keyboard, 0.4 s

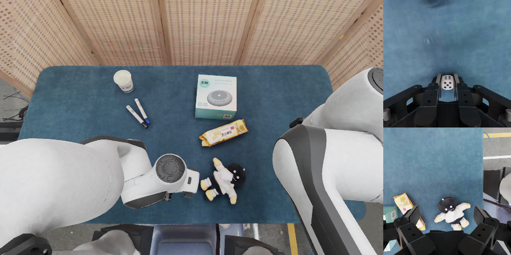R 262 551 138, 2 100 -3, -9 -3 -100, 85. L -83 826 98, -10 100 1, -17 -1 -99, 16. Camera 851, 0 93 37, 100 0 0

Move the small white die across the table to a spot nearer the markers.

L> d1 r26 x16
